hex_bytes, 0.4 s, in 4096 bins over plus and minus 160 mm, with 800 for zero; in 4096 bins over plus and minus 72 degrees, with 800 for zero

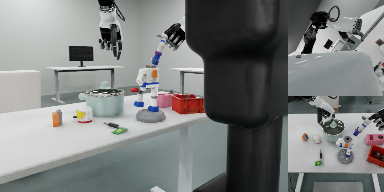R 79 -75 949, -76 -7 -64, -42 82 40, 26, tips -67 134 179, -67 174 195, -65 125 142, -84 131 131, -103 137 119. L -102 5 865, 29 93 -24, 6 23 97, 42, tips 38 108 195, 41 182 210, 45 124 155, 66 127 146, 87 134 139. Camera 254, 0 18 98, 100 0 0

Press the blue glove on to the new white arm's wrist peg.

481B077A56F05FF756FFF80080080080080080080080080080080080080080080096C6AB81879070D7EC7A0800800800800800800800800800800800800800800800
